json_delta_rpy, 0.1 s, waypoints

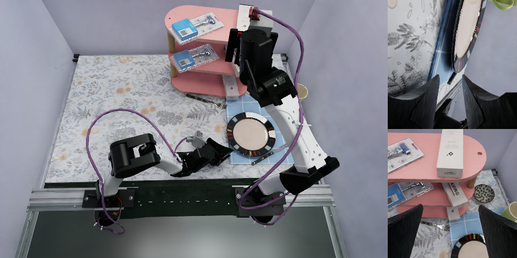R 371 -199 439, 97 -15 -20, -15 -99 1, 77. L 180 -185 37, 59 -70 -41, 27 -31 91, 31. Camera -186 -13 970, 46 -3 -89, -2 -100 2

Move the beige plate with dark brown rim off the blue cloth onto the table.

{"right": {"position": {"x": 0.0, "y": 0.0, "z": 2.1}, "rotation": {"roll": 0.2, "pitch": 0.2, "yaw": -0.2}, "grip": 0.85}, "left": {"position": {"x": 4.2, "y": -3.8, "z": -0.3}, "rotation": {"roll": -0.4, "pitch": -0.3, "yaw": 1.0}, "grip": 0.33}}
